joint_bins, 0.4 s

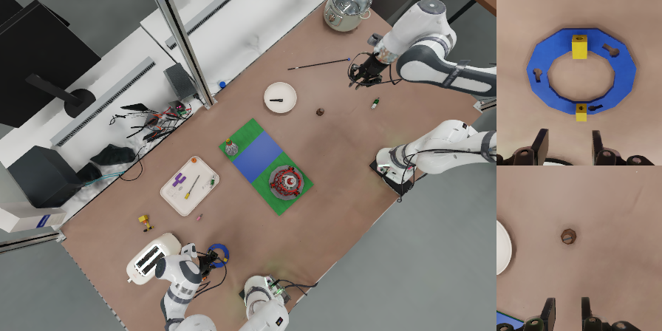R joints 9 -22 -5 -130 7 110 69, 439 -460 348, -1 15 -99, -91 -41 -5, 25. L joints 0 -3 12 -152 -5 120 -8, 262 571 85, -48 -18 -86, 41 -91 -3, 39. Camera 409 205 1181, 10 -9 -99, -68 -74 0

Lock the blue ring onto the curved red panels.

128 128 128 128 128 128 128 74 126 137 127 119 122 145 131 120
